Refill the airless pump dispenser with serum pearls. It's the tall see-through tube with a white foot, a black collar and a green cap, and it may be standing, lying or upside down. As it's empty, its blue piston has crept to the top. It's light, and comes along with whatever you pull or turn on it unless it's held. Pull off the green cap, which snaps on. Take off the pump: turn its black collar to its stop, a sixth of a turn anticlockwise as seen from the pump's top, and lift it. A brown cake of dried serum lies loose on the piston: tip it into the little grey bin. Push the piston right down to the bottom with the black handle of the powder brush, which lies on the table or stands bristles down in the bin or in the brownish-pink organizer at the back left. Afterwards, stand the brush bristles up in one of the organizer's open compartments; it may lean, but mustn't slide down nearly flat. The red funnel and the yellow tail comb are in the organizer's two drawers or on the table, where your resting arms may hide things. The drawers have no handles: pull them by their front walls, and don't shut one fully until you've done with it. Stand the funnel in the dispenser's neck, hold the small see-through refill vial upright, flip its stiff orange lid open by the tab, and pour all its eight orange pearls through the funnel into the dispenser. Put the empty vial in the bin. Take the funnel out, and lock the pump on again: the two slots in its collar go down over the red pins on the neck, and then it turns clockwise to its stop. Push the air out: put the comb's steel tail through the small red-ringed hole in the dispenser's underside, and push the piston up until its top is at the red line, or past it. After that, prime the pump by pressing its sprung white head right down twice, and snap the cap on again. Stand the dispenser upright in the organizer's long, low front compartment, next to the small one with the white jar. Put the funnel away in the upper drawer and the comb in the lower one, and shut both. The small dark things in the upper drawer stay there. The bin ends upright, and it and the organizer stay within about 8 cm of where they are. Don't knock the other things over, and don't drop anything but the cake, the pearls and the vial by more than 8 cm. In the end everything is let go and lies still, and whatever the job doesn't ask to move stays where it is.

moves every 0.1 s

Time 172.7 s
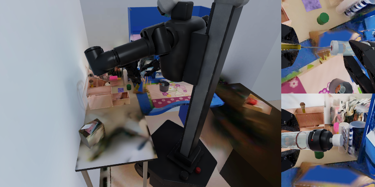C536 R498656541418557502557582502038e639615536 L492662511516585550595500470011e450574412

hold
hold
hold
hold
L502498508
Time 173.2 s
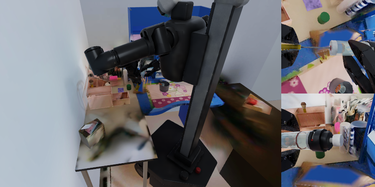C536 R499657540418557502557582502038e639615536 L492662511516586549596499471011e450574413

L504496516
L505494521
L505494521
R499499498 L507493522
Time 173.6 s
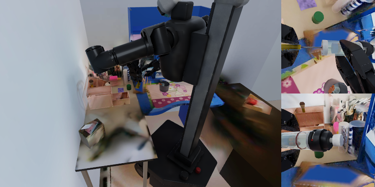C536 R499657541418557503558582502038e639615536 L494661518516586549596499471011e448576421

R499500498 L507493522502500500490
R500500498 L506493522
R500500498 L506493522
R500500498 L504494514
